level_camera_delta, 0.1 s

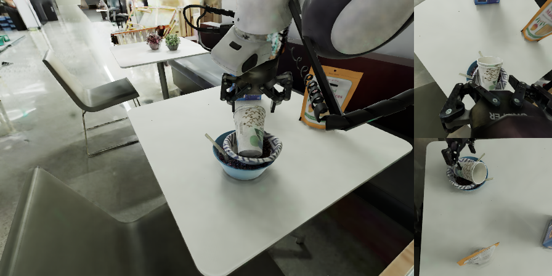R 103 244 437, 8 93 35, 99 -3 -14, 88. Camera 422, -2 60 80, 100 4 0

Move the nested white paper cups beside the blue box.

R498505492492498505499
